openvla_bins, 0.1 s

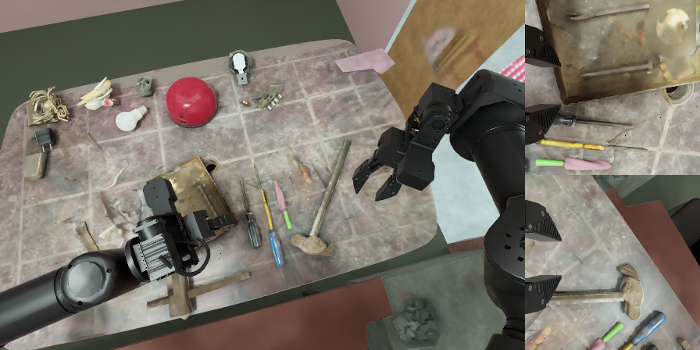R 255 38 683, -13 60 79, -92 -37 14, 42. L -108 128 693, 22 13 97, 89 -43 -14, 46. Camera 774, 0 -34 -94

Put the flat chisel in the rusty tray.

128 128 128 128 128 128 102 118 130 127 126 128 127 111
